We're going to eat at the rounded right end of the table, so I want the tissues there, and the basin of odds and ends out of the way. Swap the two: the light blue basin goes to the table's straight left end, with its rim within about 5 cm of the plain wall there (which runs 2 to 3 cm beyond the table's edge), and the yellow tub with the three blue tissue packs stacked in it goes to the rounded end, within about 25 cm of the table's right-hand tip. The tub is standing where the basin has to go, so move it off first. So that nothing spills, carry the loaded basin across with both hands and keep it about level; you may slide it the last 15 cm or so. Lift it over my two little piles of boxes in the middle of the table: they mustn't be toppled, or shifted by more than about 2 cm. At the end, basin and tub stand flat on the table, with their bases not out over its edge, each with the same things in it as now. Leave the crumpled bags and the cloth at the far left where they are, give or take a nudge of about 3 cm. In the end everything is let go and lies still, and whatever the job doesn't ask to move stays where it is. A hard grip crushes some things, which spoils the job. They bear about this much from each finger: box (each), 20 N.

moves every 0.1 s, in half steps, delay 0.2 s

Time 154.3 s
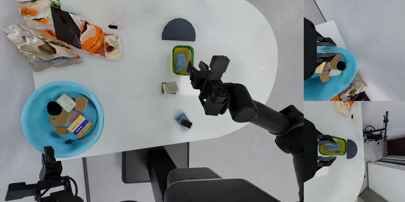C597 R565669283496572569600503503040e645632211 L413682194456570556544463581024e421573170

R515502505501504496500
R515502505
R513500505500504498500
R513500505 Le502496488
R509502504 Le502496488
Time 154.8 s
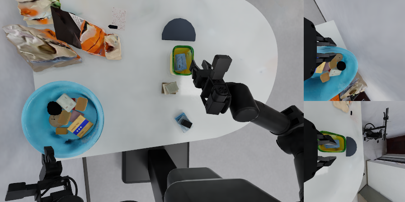C597 R568669284499571570600501501040e646632211 L413682194456570556544463581024e421573170

R506502501
R504502501
R504502501
R504500501
R504500501
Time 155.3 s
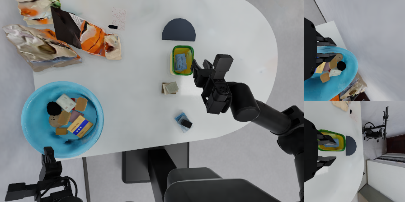C597 R569669285499571570600501500040e647632210 L413682194456570556544463582024e421572169

hold
hold
hold
R499512506 L502500502500500500527
R496524511500498498500 L500500502500500500527
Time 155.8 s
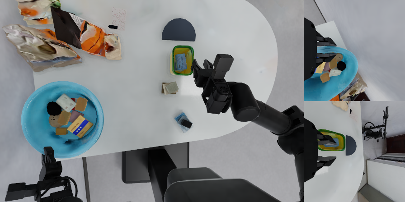C597 R569669285500571570600501500040e646632210 L413682194456570556544463582024e421572168

R490544518 L500500502500500498522
R489560524 L500500502500500500507
R492542517
R496544511 L501490496
R493554515502498500500 L502480490
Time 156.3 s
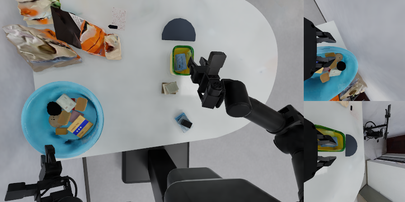C597 R568679290500571570600499500040e643634210 L413682194456570556544463582050e421571168

R496558507e481520484 L507460485500502500500
R498550502e483518484 L513446484500506498500
R498528500498500502460 L522440492498510500500
R498508500498500500460 L532438504498514500500
R496500499500498500472 L524458503498510500500
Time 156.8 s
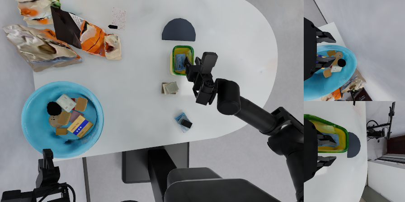C597 R568690292500571571600500501028e640637209 L416671193459570559548462579050e423562167

R496488499500498500492 L520464502498510500500e513462497
R498480500500500500494 L527460510500512500500e515458497
R498476502500500500495 L522462504498510502500
R499480504502500500495 L516476503498506500500
R499476504 L506490499
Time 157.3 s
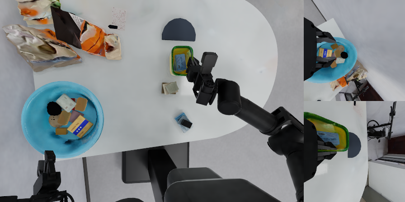C597 R568688291499571570600500501006e640636209 L423660196466570563557462573050e426552167

R499472504 L504498501
R497472504 Le505494485
R499476504 Le506492481
R500482502 L496498497
R499482504
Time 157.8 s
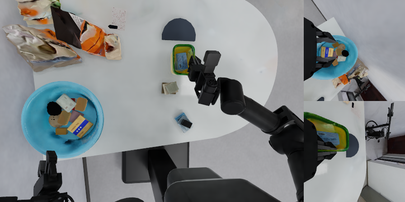C597 R568683291499571570600500501006e641635210 L424659196467570563558462573050e427549167

R497482504
R497482504e497504495
R500484502e497506493 Le506494479
R498490500 Le506494481
R496494501 L496500497
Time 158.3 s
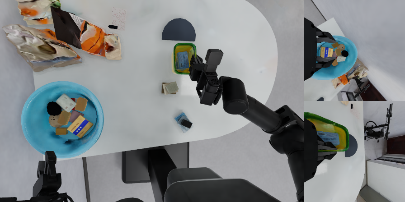C597 R568680292500571571600499501006e641635210 L424659196467570563558462573050e427548166

R496496501
R496496501
hold
hold
hold
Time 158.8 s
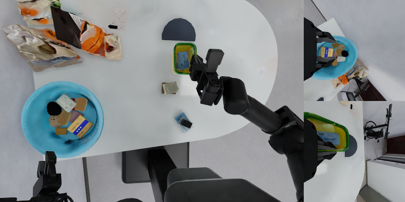C597 R568679292499571571600500501006e641636210 L423659196466570563557462573050e428548164

hold
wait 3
R512498500
R524496501
R551496502500504500495
R567494500
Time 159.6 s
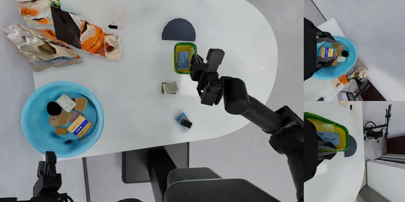C597 R570678292499570571600500501006e643635209 L423659195466570563557462573050e428548164

R549496500
R549496502500504500495
R559496500500504502495e534488472
R575496503500506498495e539484469
R574498499498506498495
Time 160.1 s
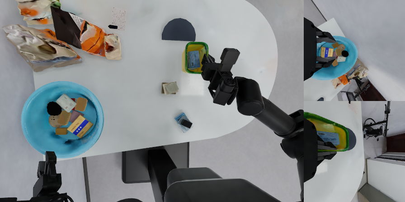C597 R584677293501570571600501498006e652630205 L423659195466570563557462573050e428548164

R574500499498506500495
R575498501
R575500501500504500495
R575502501500506500495
R573504501500506500495e531476470
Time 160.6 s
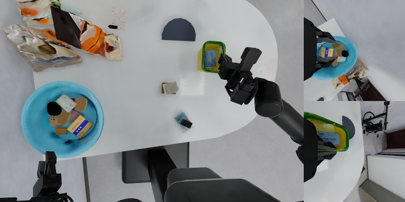C597 R602676293504571570600500494006e662624198 L423659195466570563557462573050e428548164

R574502499500506498495e529476469
R578502500
R575502501500504500495
R577504502500506500495
R578504500498506498495
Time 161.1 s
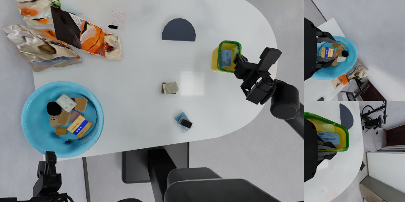C597 R620675294507570571600501490006e670616192 L423659195466570563557462573050e428548164

R578504500498506498495
R577502502500506500495
R578504500500506500495
R578502500498506498495
R578508500498506498495e511478484
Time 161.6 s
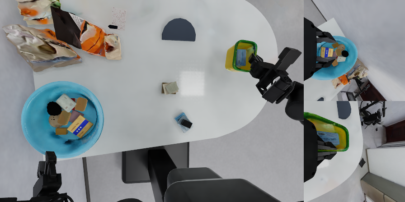C597 R638676294510571570599501485006e676607188 L423659195466570563557462573050e428548164

R577510502e509482484
R574514499500506498495
R572522498500506498495
R566530499
R562530498498504498495
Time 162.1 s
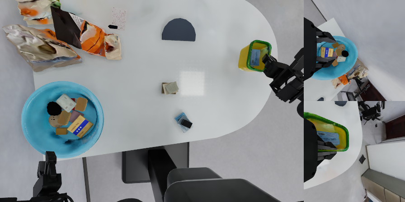C597 R656678295512570570598501482006e679602185 L423659195466570563557462573050e428548164

R541518498
R527522497
R523526499
R521528496
R517522497
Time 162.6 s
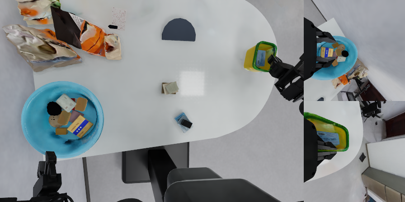C597 R666684295514571569598500480006e679602185 L423659195466570563557462573050e428548164

R515516499
R513512498
R510510500
R510512500
R510512500
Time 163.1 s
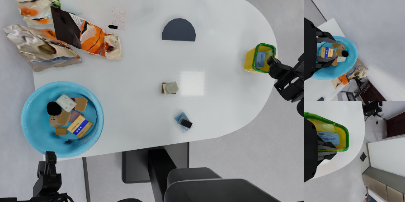C597 R669688295514571569598500480006e678604185 L423659195466570563557462573050e428548164

R510510500500502500495
R506506499
R504504499
hold
hold
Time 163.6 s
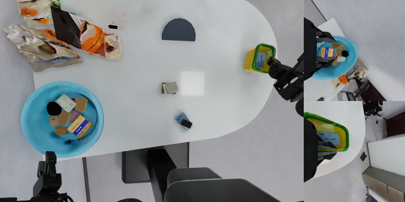C597 R670690295515571569598500479006e677606185 L423659195466570563557462573050e428548164

hold
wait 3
R500500500500500500531
R500500500500500500531
R500500500500500500524
R500500500500500500507
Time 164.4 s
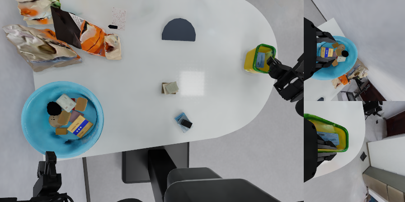C597 R670690295515571569598500479029e677605185 L423659195466570563557462573050e428548164

hold
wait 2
R500490500
R500478500
R499456494
R498442487
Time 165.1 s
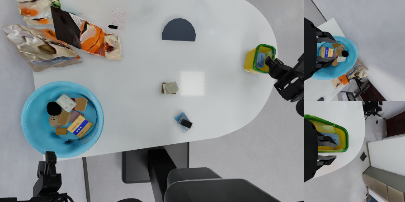C597 R670688295515571569598500479035e679602184 L423659195466570563557462573050e428548164

R497428477
R494424468
R490426459
R489430453
R493466466
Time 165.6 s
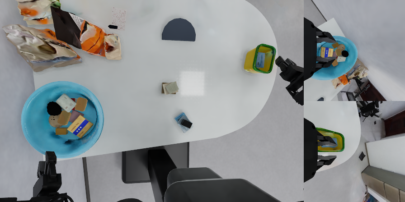C597 R669669289515570570598502478035e683584184 L423659195466570563557462573050e428548164

R497498483
R498506491
hold
hold
hold
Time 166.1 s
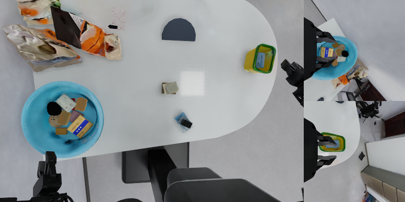C597 R668665285515570569598500479035e683569186 L423659195466570563557462573050e428548164

hold
hold
hold
hold
hold
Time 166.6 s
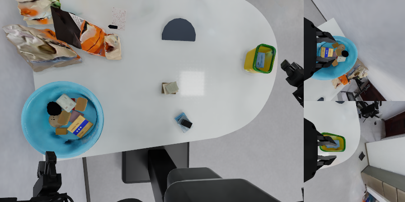C597 R668665285515571569598500479035e683569186 L423659195466570563557462573050e428548164

hold
hold
hold
hold
hold
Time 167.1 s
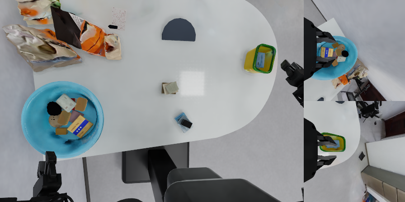C597 R668665285515571569598500479035e683569186 L423659195466570563557462573050e428548164

hold
hold
hold
hold
hold
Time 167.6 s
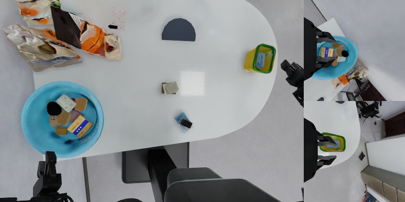C597 R668665285515571569598500479035e683569186 L423659195466570563557462573050e428548164

done
